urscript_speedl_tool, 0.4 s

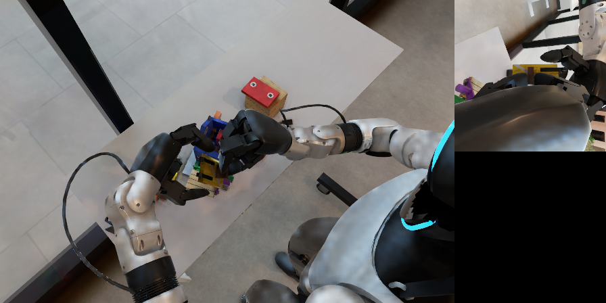R -6 486 186, -71 44 -55, -46 -88 -10, 6, tips -19 83 125, -18 95 121, -51 43 53. L -35 470 181, 83 55 0, 10 -16 98, 64, tips 22 40 129, 20 110 127, 47 33 51. Camera 719, 0 91 41, 100 0 0

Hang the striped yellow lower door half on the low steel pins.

speedl(in_tool([0.000, 0.000, 0.000, 0.00, 0.00, 0.00]), a=5) # right
rq_move(255) # right
set_thumb([0.000, 0.000, 0.000]) # right
set_index([0.000, 0.000, 0.000]) # right
set_middle([0.000, 0.000, 0.000]) # right
speedl(in_tool([0.001, -0.008, -0.069, -0.04, 0.00, -0.03]), a=5) # left
rq_move(71) # left
set_thumb([0.000, 0.000, 0.000]) # left
set_index([0.000, 0.000, 0.000]) # left
set_middle([0.000, 0.000, 0.000]) # left
